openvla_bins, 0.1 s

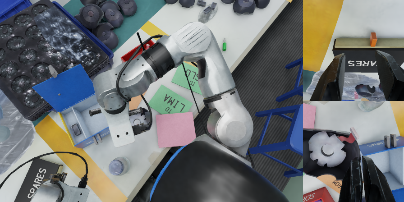R -87 62 525, -4 50 87, -95 26 -19, 2. L -283 247 572, -32 19 93, -28 92 -29, 34. Camera 690, 0 -31 -95

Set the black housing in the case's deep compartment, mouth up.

118 127 128 124 130 143 0 128 128 128 128 128 128 105
